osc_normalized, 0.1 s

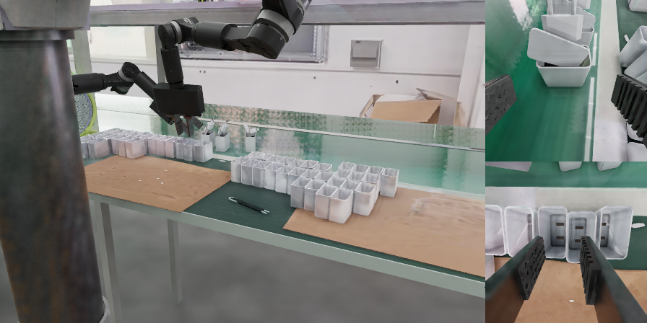R 503 24 87, 25 2 -97, 3 -100 -1, 31. L 623 75 67, 15 -75 -65, -98 -20 0, 80. Camera -427 -634 366, 85 43 -32, 45 -89 0

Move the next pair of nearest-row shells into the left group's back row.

[-0.039, -0.006, 0.065, 0.012, -0.033, 0.005, -0.32, 0.000, 0.000, 0.000, 0.000, 0.000, 0.000, -1.00]
